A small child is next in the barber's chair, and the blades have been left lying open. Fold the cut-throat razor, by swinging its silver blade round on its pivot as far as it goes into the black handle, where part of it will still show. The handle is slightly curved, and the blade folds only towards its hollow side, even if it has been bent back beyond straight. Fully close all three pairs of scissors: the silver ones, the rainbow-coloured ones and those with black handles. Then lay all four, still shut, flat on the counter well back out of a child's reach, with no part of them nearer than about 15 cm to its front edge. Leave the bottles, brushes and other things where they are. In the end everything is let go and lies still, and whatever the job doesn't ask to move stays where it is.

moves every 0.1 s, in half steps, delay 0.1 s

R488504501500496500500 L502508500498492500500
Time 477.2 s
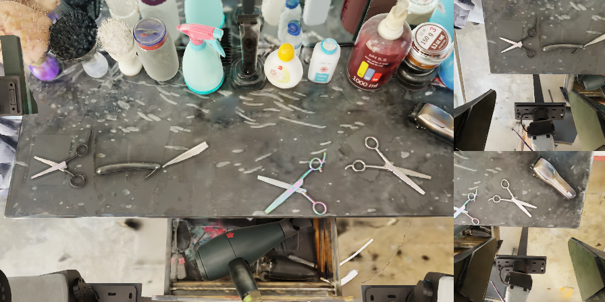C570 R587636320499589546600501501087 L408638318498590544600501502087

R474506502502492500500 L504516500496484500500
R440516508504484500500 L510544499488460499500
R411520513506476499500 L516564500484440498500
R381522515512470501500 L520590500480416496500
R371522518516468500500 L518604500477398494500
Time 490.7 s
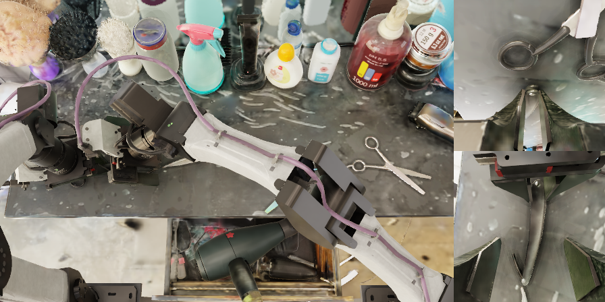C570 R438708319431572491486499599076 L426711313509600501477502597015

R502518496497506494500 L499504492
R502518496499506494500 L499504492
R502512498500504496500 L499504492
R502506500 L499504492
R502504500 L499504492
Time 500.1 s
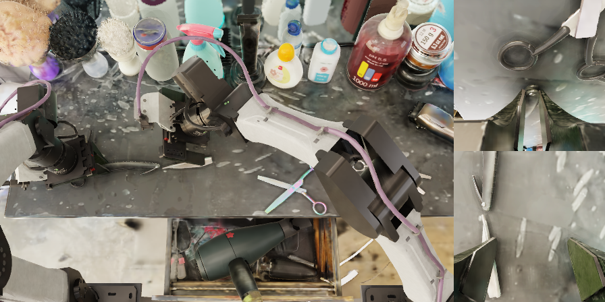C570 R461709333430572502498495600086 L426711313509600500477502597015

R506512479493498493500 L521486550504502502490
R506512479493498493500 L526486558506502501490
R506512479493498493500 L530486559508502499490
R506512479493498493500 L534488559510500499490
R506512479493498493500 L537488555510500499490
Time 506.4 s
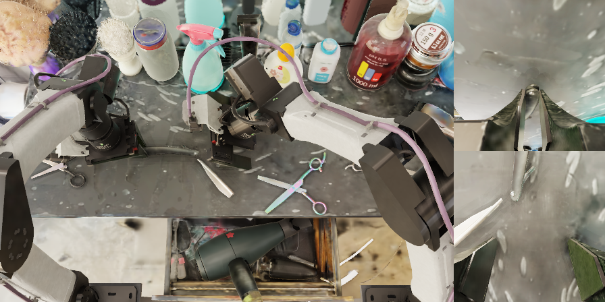C570 R484709330433575498498501600086 L446706321506600494483506598015

R495484507 L503502506
R495484507 L502502504
R494484505 L502502504
R496484504 L502502504
R496484504 L500502504
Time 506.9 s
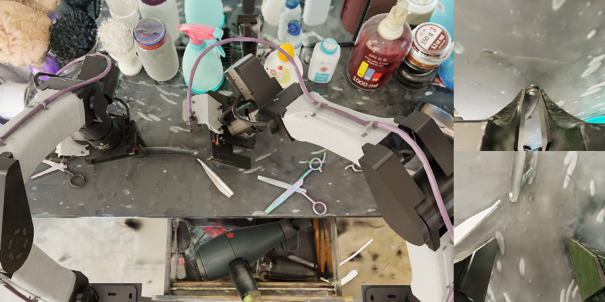C570 R483709330433574499498500600086 L446706321506600495483506598015

R496486504 L500502504
R496486504 L500502504
R496486504 L500502504
R496486504 L500502504
R498486504
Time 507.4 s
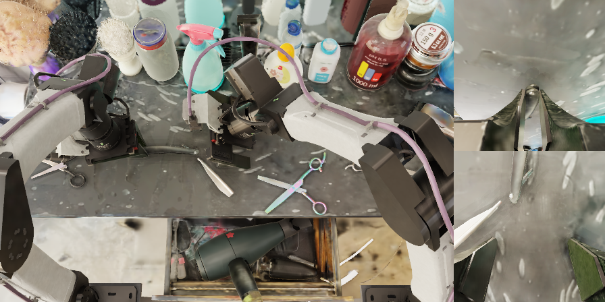C570 R483709330433574499499500600086 L446706321506600495483506598015

R498486502
R498488502
R498488502
R498492502
hold
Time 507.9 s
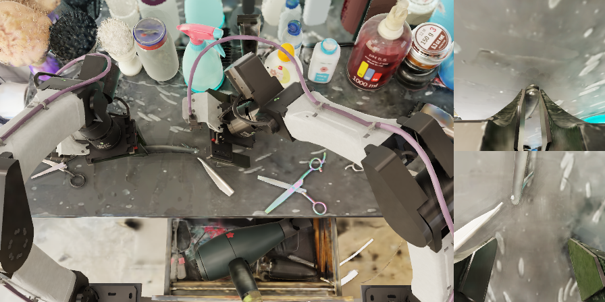C570 R483708330432573500499499600086 L446706321506600496483505598015

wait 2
R491502495500494498500
R485504487500490498500
R474504480500490498500
R467506473498492498500
R459510466498492496500
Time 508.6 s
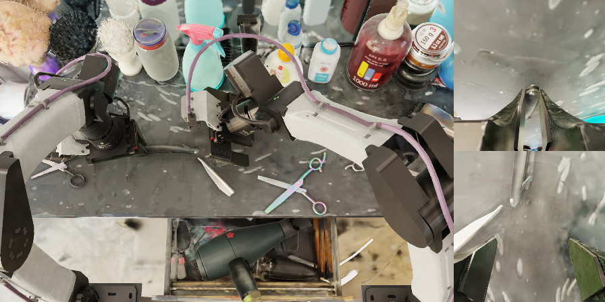C570 R482707330431573500498499600086 L446707321506600495483506598015

R455510468498494496500
R454512478
R454516486
R455524492497502494500
R457534494497504492500
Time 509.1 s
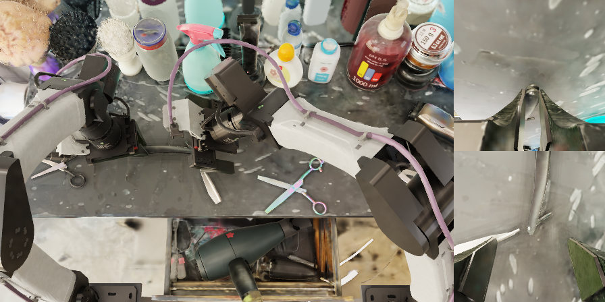C570 R474703326430571497494498600086 L446707321506600495483506598015

R459546496495504488500
R460550498495504488500
R460548500495504488500
R465548495495504488500
R471550495495502486500
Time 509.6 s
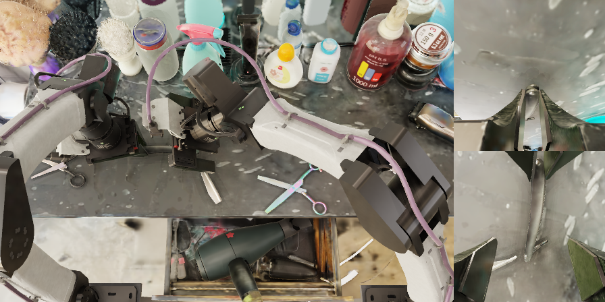C570 R465702326428570498494497600086 L446707321506600495483506598015

R475552492495502486500
R479552494494502484500
R485554491492504485500
R491554491491504485500 L500506500
R495558490489502485500 L500510500
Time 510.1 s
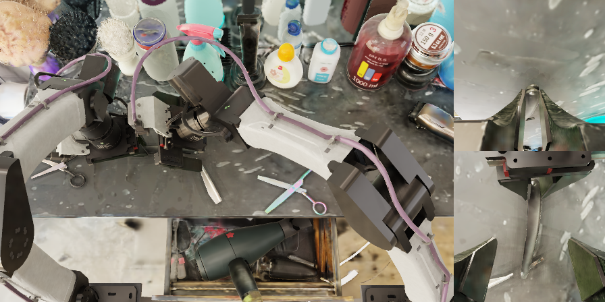C570 R459701327428569498494496600086 L446707321506600495483506598015

R499560492491502485492 L500516500
R501562490491502485492 L500520498
R505560487493502487494 L500516496
R503560490493502487500 L499518492
R503562490493500487500 L499520488
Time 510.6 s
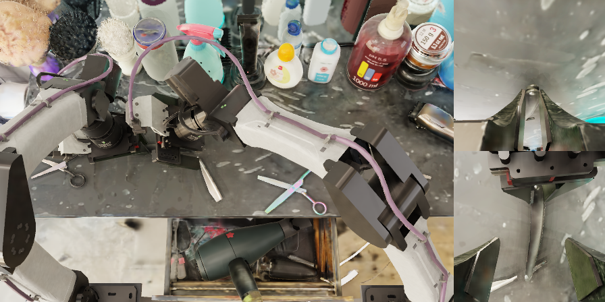C570 R458702327429570498495498600079 L446708323506600497483504598015

R503564490493500487500 L499522486
R503564490495500486500 L498524482
R503560490495500488500 L498522480
R503556490495500488500 L498520480
R503556490495500488500 L498516480
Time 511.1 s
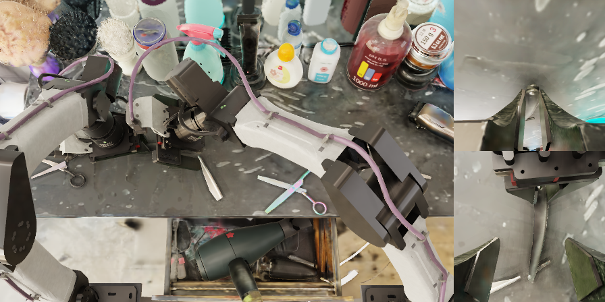C570 R459703327429570497495499600079 L446709324506600498483503599015

R503556490495500488500 L496516480
R503556490495500488500 L496516480
R501550490495500490500 L496516480
R501532494497500492500 L498512482
R500510500 L499508490
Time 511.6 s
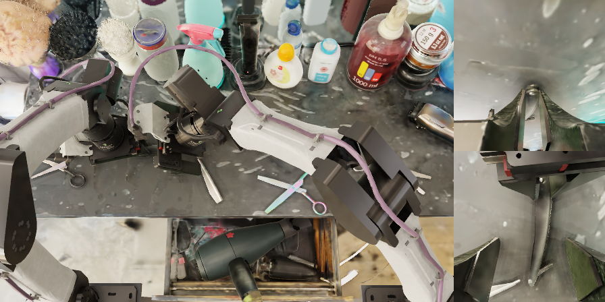C570 R459709325432573495495501600079 L446710322506600496483505598015

R500506500 L497504494
R502506500 L497504494
R504506498 L497504494
R506506497 L499504494
R504506498 L499504494
